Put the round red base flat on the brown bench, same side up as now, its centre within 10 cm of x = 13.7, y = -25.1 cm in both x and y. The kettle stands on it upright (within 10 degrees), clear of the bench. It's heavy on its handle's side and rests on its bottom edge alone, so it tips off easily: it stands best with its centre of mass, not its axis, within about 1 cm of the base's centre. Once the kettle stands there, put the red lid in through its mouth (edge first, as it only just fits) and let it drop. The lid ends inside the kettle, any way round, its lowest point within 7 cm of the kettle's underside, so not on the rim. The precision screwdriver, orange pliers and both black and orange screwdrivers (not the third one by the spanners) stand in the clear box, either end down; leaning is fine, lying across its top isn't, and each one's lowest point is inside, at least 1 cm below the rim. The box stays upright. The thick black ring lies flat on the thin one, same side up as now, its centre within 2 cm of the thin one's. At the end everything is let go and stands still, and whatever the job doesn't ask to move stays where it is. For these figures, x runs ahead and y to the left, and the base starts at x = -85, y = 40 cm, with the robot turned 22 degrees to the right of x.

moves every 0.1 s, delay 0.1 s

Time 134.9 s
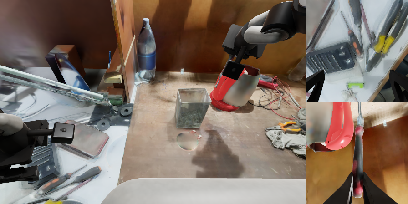C546 R568562367517574564409486540013e601493261 L429596290495600499526500403089e427508209

R490495501503497496490
R489497501503497497490
R489498501503496495490
R486497501503495495490
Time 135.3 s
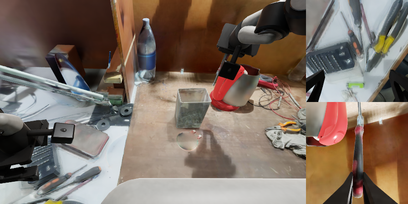C546 R563560367517571568407490534013e599492262 L429596290495600499526500403089e427508209

R486497500503496495490
R488497501503497496490
R489498500503496496490
R491498501503497496490
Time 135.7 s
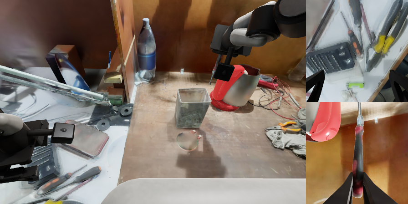C546 R558559368517568572404494529013e598492263 L429596290495600499526500403089e427508209

R494498500502498497490
R494500500502498498490
R494501499502498497490
R493503499502497497490
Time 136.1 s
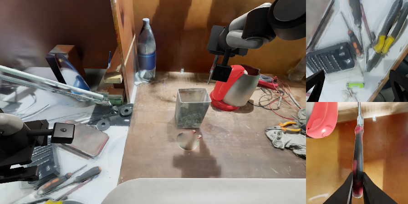C546 R556559368517565574403496526013e597492264 L429596290495600499526500403089e427508209

R493502499502497497490
R495502500502498498490
R494501500502498498490
R494501500502498498490
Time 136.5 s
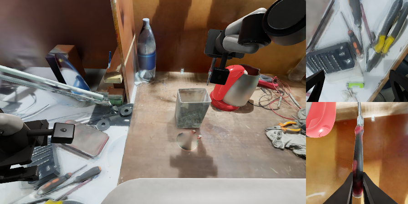C546 R554560368517563575403498523013e596492265 L429596290495600499526500403089e427508209

R494502499502498498490
R494502499502498497490
R494503499501497497490
R494502499501498498490
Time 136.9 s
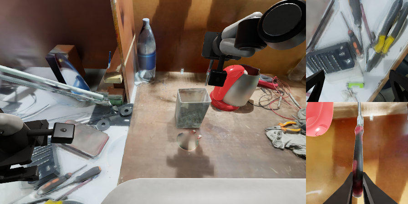C546 R553561368516562577402500520013e596492266 L429596290495600499526500403089e427508209

R495501500502498498490
R494502499502498498490
R495503499502498498490
R496501499
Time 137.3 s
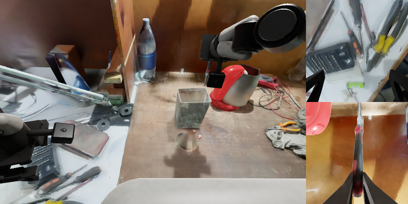C546 R551562367516560579402502518013e595492267 L429596290495600499526500403089e427508209

R499501499
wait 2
R497503498499500500490
R495507497498500500490
R495512496
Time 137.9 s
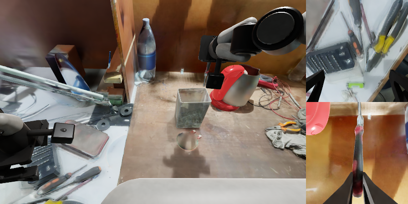C546 R550562367515559579402503517013e595492267 L429596290495600499526500403089e427508209

R496516495498500500490
R498519494
R499513497
R498512497
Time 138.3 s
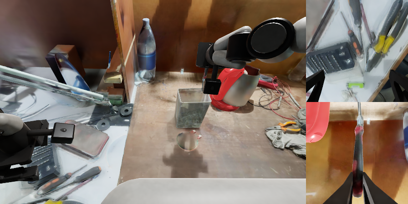C546 R549567366515561578402503517013e595493269 L429596290495600499526500403089e427508209

R499513497
R499518496
R499514497
R499513497
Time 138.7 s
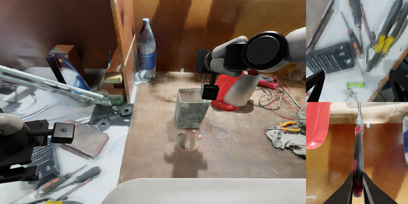C546 R549572365515561578402503517013e595494271 L429596290495600499526500403089e427508209

R500514497
R500518496
R499514496
R498513496
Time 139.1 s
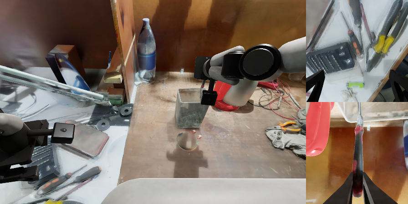C546 R549577364516561578402503517013e595496273 L429596290495600499526500403089e427508209

R499514497
R500518495
R500514496
R499512497
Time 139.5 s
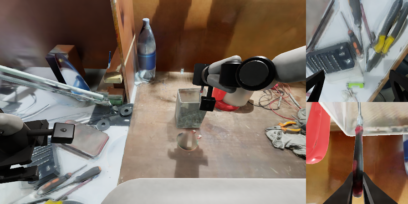C546 R549582363515561578402503517013e594498275 L429596290495600499526500403089e427508209

R499514498
R500517496
R500512497
R500510499
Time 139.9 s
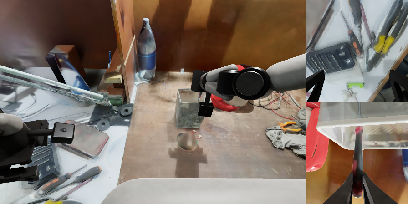C546 R548587361515561577401503517013e594500278 L429596290495600499526500403089e427508209

R500511499
R502516497
R503516498
R502509500499501500514e504509503
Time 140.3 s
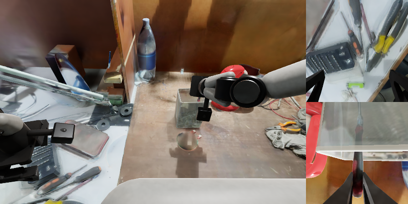C546 R548592360515561578401503516013e594502280 L429596290495600499526500403089e427508209

R502504501499500500513e505506500
R502500501500500500511
R502499501
hold
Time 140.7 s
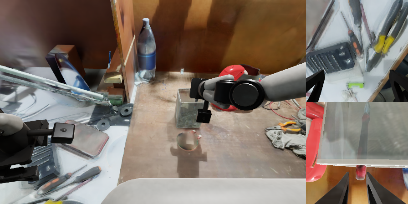C546 R548594360515562577401503517024e595504281 L429596290495600499526500403089e427508209

hold
hold
R501496499
R501492497
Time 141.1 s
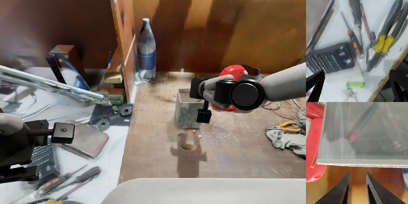C546 R548594360515562577401503517024e595504280 L429596290495600499526500403089e427508209

R500488495
R499485494
R499484494
R500485494
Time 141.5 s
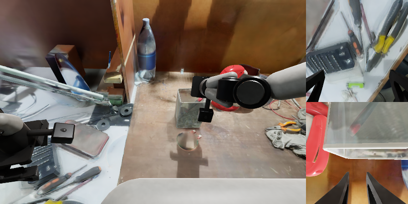C546 R548590358514562577401503516024e596502277 L429596290495600499526500403089e427508209

R501485495
R501485495
R501484495
R501484495
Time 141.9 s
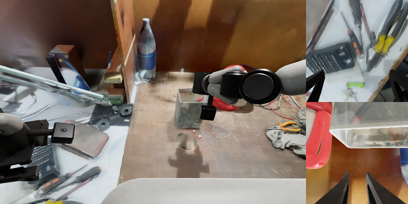C546 R548584356515562577401503516024e597499273 L429596290495600499526500403089e427508209

R501488496
R505489497
R507488497
R508485499
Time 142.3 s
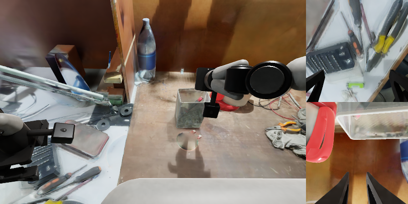C546 R550580355515562577401504517024e598496269 L429596290495600499526500403089e427508209

R506485499
R505485498
R505486498
R504489499e506500490
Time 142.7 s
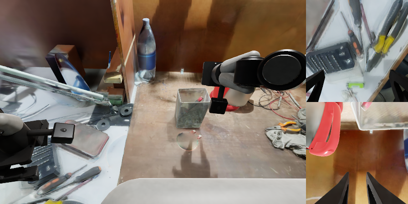C546 R553575355516562577402504517024e599494264 L429596290495600499526500403089e427508209

R504489499e506500490
R506489498
R508489498
R506485500
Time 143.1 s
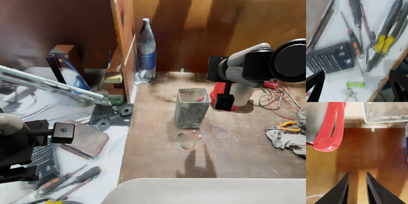C546 R556571354516562577402504517024e601494259 L429596290495600499526500403089e427508209

R506485500
R507486500
R506488500
R503493500
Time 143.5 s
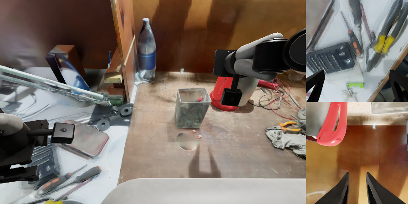C546 R558566354516562577401504517024e602493255 L429596290495600499526500403089e427508209

R501497500
hold
hold
R502499502499501501500e500501501
R511501509498504502500e502503504
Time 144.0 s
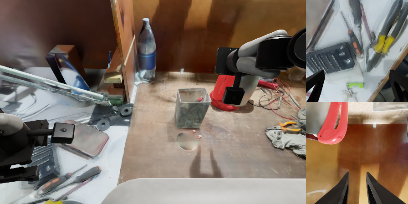C546 R559565354515562577401504517024e602493254 L429596290495600499526500403089e427508209

R525504518497509503500e505507510
R540512523493513504500e508512514
R551519524490517506500e510516517
R563524525489520508500e512520519
